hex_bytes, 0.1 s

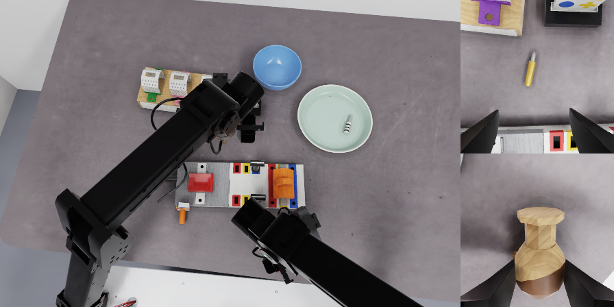R 85 737 16, 0 100 -1, 38 -1 -93, 40. L -12 656 264, 3 97 25, 100 -2 -3, 60. Camera 763, 0 95 31, 100 0 0

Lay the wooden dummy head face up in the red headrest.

8037F47CC81A8037F5FFF7BD81D7867CA7C77D5116
